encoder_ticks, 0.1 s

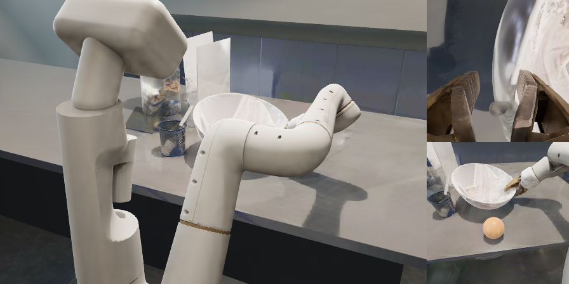R joints 6 34 -2 57 46 77 -178, 660 -87 52, 14 69 -71, 0 71 70, 41. Camera -541 -582 645, 78 47 -40, 52 -86 0
2113,2440,2029,2698,2566,2923,24,41

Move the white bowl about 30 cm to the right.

2117,2437,2034,2708,2562,2913,20,40
